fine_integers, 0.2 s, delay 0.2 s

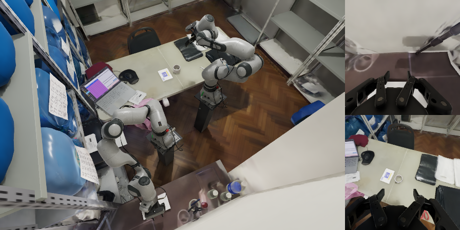R 344 -373 389, 47 1 -88, 2 -100 -1, 89. L -465 749 59, -54 24 -81, 40 92 1, 60. Camera -511 654 1440, 35 -34 -87, -69 -72 0
34434,-37347,38857,-30392,-258,-7563,8920,-46471,74927,5920,-5045,-24662,-1771,5995

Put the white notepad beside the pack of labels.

34432,-37350,38854,-30392,-256,-7561,8920,-46934,75288,4465,-5109,-24867,-1651,6017
